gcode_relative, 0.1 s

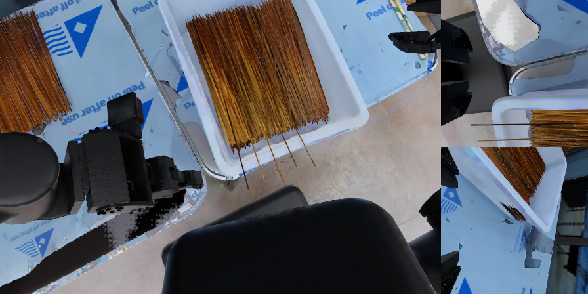R 370 -546 187, 70 40 -59, 48 -88 -4, 82. L 233 62 221, -14 -24 -96, -20 -95 26, 24. Camera 166 13 823, 18 -9 -98, -44 -90 0

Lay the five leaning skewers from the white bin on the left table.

T2 G91 G1 X-4.0 Y-11.0 Z-0.1 A0.2 B1.1 C-0.1 S23.6
